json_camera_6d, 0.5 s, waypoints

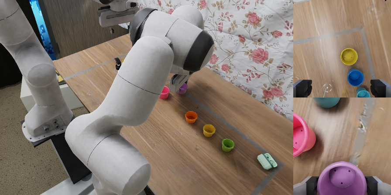R 178 -58 1177, 2 70 71, 59 -59 56, 59. L -129 -343 1160, -1 71 71, 91 -28 29, 78. Camera 837, 0 -71 -70
{"right": {"position": [0.178, -0.058, 1.177], "rotation": [-0.810, -0.410, 0.419, 0.586, -0.585, 0.560], "gripper": 0.059}, "left": {"position": [-0.129, -0.343, 1.160], "rotation": [-0.405, -0.649, 0.644, 0.914, -0.283, 0.290], "gripper": 0.078}}

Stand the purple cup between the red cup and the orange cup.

{"right": {"position": [0.177, -0.074, 1.151], "rotation": [-0.810, -0.411, 0.419, 0.587, -0.572, 0.573], "gripper": 0.055}, "left": {"position": [-0.129, -0.343, 1.160], "rotation": [-0.406, -0.648, 0.644, 0.914, -0.283, 0.291], "gripper": 0.078}}
